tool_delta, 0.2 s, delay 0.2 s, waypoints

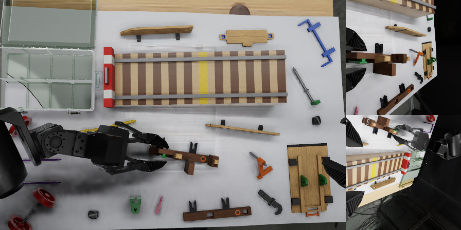R 295 450 -10, -78 50 39, 15 -45 88, 69. L 36 662 -41, 85 50 -15, -17 0 -99, 28. Camera 699, 9 99 7, 100 -9 0

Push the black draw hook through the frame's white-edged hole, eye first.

R475469475508493519491 L502498471501500500501
